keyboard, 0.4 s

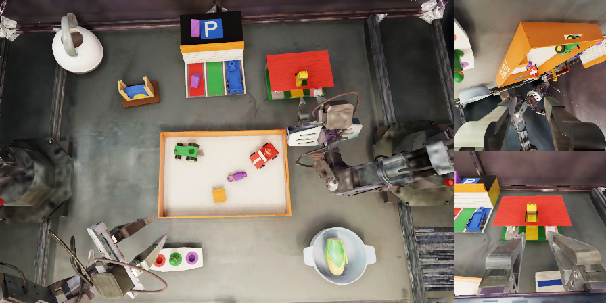R 183 632 261, -12 34 93, 99 -2 14, 33. L -154 613 -24, 72 42 55, -43 -34 83, 37. Camera 725, -2 98 22, 100 2 0

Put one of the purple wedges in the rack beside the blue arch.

R> a8 r3 w2 L> d3 r10 w21 i1 e4 j4
